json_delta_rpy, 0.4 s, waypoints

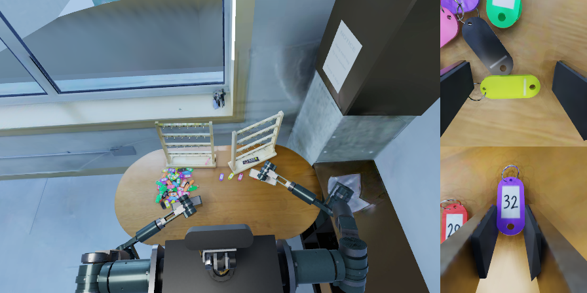R 552 -271 22, 42 -21 -88, -45 -89 0, 20. L 385 171 19, 17 3 -99, 23 -97 1, 62. Camera -95 -11 1415, 53 -1 -85, -5 -100 -2

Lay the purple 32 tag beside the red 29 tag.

{"right": {"position": {"x": 0.2, "y": 0.0, "z": -0.8}, "grip": 0.18}, "left": {"position": {"x": -2.7, "y": -1.1, "z": -5.6}, "rotation": {"roll": -0.1, "pitch": 0.3, "yaw": -0.2}}}
